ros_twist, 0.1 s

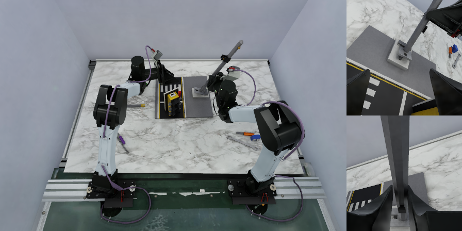R 499 -164 152, 100 2 -5, 0 -93 -38, 18. L 521 27 130, 26 -97 -4, -83 -24 49, 85. Camera -108 40 840, 49 -1 -87, -1 -100 0

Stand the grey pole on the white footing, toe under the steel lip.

right_twist: {linear: {x: -0.004, y: 0.001, z: 0.000}, angular: {x: -0.01, y: 0.02, z: -0.07}}
right_gripper: {position: 0.000}
left_twist: {linear: {x: 0.000, y: 0.000, z: 0.000}, angular: {x: 0.00, y: 0.00, z: 0.00}}
left_gripper: {position: 0.086}
